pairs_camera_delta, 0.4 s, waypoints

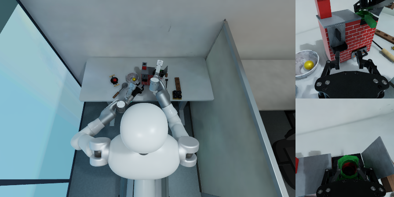R 93 -224 1289, 20 -52 83, 97 22 -9, 43. L -56 -107 1266, 54 -67 51, 83 50 -24, 33. Camera 1228, 1 -46 -89

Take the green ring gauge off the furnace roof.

R: position x=+1 y=-1 z=-1 rotation rx=+0.2 ry=+0.5 rz=+0.1 grip=+2 | L: position x=+0 y=+0 z=+0 rotation rx=+0.0 ry=-0.1 rz=+0.0 grip=+1
